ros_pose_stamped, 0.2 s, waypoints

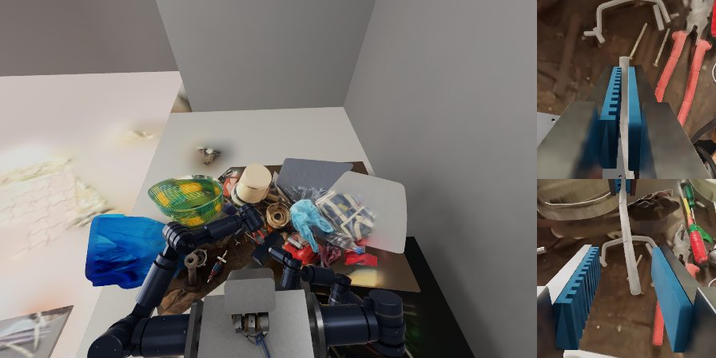R 402 21 169, 59 57 -57, 70 -71 1, 27. L 454 75 172, 13 12 -98, 70 -71 1, 4. Camera -41 -35 1249, 62 -3 -79, -5 -100 0
right_pose: {position: {x: 0.4024, y: 0.0213, z: 0.1693}, orientation: {x: -0.821, y: -0.337, z: -0.429, w: 0.172}}
right_gripper: {position: 0.0272}
left_pose: {position: {x: 0.4540, y: 0.0750, z: 0.1718}, orientation: {x: -0.921, y: -0.379, z: -0.084, w: 0.030}}
left_gripper: {position: 0.0040}

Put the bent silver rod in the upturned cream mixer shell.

right_pose: {position: {x: 0.4063, y: 0.0260, z: 0.1654}, orientation: {x: -0.819, y: -0.338, z: -0.429, w: 0.178}}
right_gripper: {position: 0.0000}
left_pose: {position: {x: 0.4535, y: 0.0760, z: 0.1709}, orientation: {x: -0.922, y: -0.378, z: -0.082, w: 0.031}}
left_gripper: {position: 0.0000}
